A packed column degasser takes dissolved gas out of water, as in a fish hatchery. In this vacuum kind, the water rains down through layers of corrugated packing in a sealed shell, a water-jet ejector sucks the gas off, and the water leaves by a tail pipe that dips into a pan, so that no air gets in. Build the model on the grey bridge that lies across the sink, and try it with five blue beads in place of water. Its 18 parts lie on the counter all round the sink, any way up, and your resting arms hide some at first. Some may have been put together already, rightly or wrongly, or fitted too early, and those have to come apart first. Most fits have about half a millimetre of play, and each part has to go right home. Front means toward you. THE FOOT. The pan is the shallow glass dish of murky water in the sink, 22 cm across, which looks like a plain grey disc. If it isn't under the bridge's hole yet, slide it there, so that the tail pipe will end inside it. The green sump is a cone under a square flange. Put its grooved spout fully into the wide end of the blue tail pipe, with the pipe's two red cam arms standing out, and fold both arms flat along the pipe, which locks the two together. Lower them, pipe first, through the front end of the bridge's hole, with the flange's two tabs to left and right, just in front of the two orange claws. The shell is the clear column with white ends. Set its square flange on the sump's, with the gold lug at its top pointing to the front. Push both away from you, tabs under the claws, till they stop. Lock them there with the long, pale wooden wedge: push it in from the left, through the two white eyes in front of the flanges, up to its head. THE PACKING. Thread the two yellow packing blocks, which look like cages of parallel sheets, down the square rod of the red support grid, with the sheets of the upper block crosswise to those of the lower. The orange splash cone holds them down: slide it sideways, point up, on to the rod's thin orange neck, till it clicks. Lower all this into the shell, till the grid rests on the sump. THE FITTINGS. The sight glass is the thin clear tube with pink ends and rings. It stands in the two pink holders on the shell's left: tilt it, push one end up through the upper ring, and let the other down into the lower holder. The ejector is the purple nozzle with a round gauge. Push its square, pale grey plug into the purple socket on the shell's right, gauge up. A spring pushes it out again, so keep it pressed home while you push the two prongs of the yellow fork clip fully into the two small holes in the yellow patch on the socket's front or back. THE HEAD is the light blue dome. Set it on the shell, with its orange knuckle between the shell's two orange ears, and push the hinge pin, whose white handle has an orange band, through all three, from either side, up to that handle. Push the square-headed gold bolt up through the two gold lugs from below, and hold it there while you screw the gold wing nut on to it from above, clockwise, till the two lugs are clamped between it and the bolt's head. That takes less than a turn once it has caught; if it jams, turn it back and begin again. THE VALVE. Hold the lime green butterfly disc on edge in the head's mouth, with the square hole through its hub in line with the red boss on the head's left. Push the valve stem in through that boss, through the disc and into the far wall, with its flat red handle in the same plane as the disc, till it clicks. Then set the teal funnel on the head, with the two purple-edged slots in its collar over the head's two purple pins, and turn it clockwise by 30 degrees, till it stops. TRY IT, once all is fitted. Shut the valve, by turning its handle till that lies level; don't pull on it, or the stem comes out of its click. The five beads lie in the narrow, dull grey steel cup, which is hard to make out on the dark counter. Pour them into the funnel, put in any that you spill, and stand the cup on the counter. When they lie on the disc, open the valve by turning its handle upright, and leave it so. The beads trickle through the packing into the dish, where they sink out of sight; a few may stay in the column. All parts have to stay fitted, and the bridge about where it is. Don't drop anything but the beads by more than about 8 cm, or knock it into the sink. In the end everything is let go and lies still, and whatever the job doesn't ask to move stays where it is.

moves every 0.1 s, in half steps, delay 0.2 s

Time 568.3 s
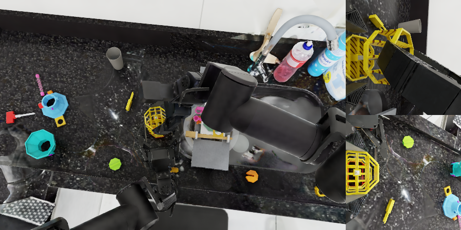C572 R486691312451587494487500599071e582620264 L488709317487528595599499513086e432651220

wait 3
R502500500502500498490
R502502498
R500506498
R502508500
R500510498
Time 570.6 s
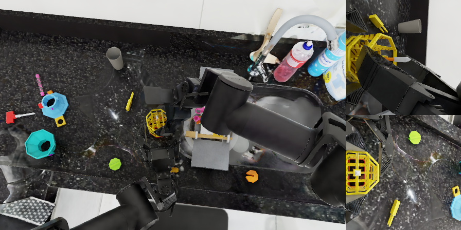C572 R486699312451587495487499599071e581622263 L488709317487528595599499513086e432651220

R498508496e500494504
hold
hold
hold
R500500498500500500514
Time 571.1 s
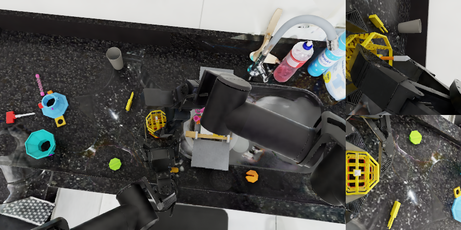C572 R486701312451587495487499599071e580622264 L488709317487528595599499513086e432651220

R500500498500500500509
R500500498500500500507
hold
hold
hold
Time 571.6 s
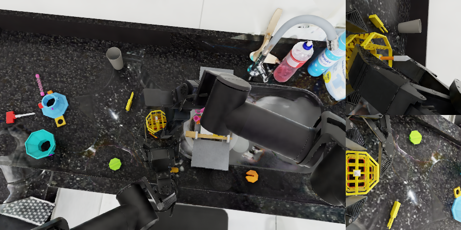C572 R486701312451587495487499599079e581622264 L488709317487528595599499513086e432651220

hold
R502478500
R500454502
R499436506
R499432506
R508432503
R516432500502502502500
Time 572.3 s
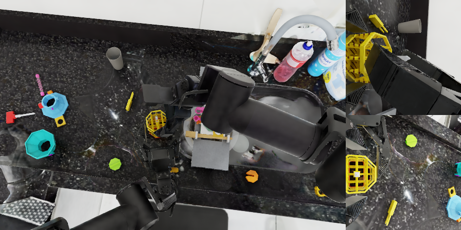C572 R486693311452587494487499599079e583619265 L488709317487528595599499513086e432651220

R539450492500504504500
R556466482501506506500
R570480476500508504500
R544488479
R544486481500504504500
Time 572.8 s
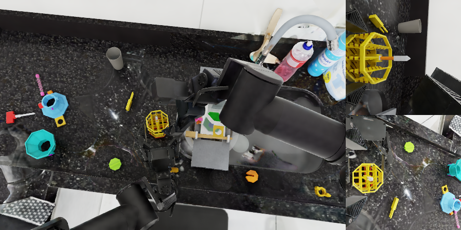C572 R493681310450586496489499599079e592616263 L488709317487528595599499513086e432651220

R554482476501504506500
R570482476500506504500
R544486483
R542488481500504504500e540504460
R554488474501506506500e550502444
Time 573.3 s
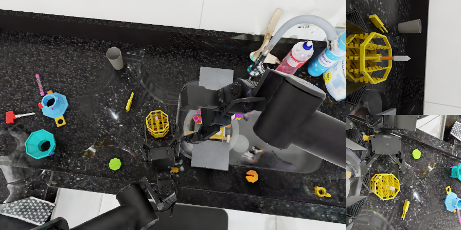C572 R509677303447585498494498600079e608615253 L488709317487528595599499513086e432651220

R569490470499508506500
R546492481498504504500
R544498481500504504500
R553500472501506506500
R571506468500508504500
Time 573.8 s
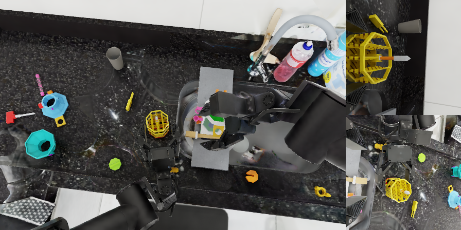C572 R521675298443583501499498600079e619613242 L488709317487528595599499513086e432651220

R546504479
R544512477498506504500
R549516473501506506500
R569526466498508504500
R543518473498506504500
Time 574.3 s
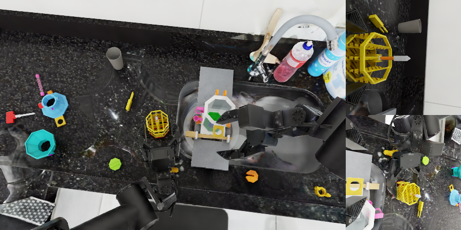C572 R534676292440580504504497600079e629608229 L488709317487528595599499513086e432651220

R544526475498506504500
R547530471501506506500
R563542467498508504500
R541532473496506502500
R537536474496506502500
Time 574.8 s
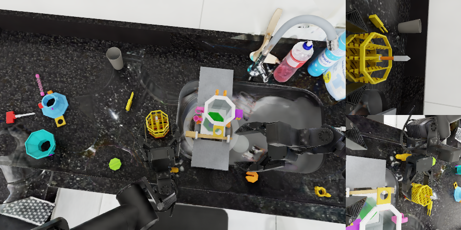C572 R546681286437577508509497600079e635601216 L488709317487528595599499513086e432651220

R539540472500506504500
R552554464498508504500
R535540472
R537540472498504502500
R539542472500506504500
